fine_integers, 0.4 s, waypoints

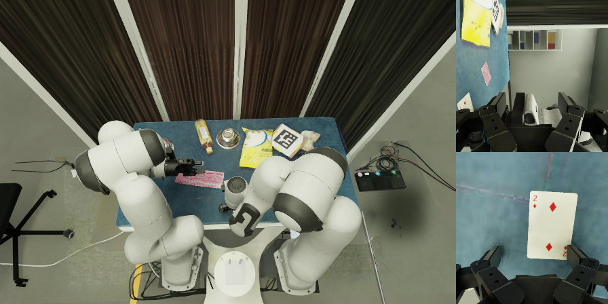R 198 22 11, 1 1 -100, 27 -96 0, 85. L 332 173 188, 5 -100 0, 0 0 100, 68. Camera -133 39 1189, 48 2 -88, 3 -100 0
19795,2161,1085,-31081,-4250,-101,8497,33244,17298,18798,15738,392,411,6795

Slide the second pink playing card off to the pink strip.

26602,-2876,2089,-29024,-12079,52,8500,33224,17304,18809,15737,390,410,6806
